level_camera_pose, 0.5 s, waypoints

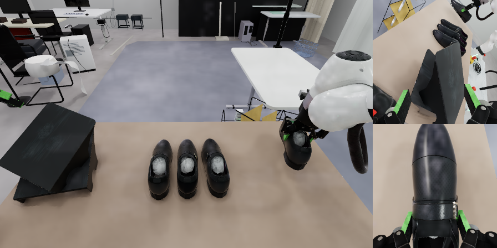R 414 489 524, 6 98 19, 96 0 -28, 74. L -588 357 570, 89 46 -3, 35 -72 -60, 88. Camera 597, 0 62 78, 100 -1 0
R604622381506598519596500472074 L353589392589546497535428440088

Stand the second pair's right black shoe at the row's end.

R560623367501598520600500497034 L353589392589546496535428440087
